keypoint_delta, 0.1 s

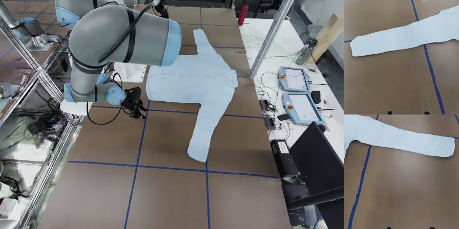R -162 826 591, 54 84 -1, -6 2 -100, 44. L -31 820 1635, 57 82 -8, -16 2 -99, 44. Camera 993, 0 82 58, 100 0 0

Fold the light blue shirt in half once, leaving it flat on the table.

R450533584527476500531477509 L424535421524475482530478490
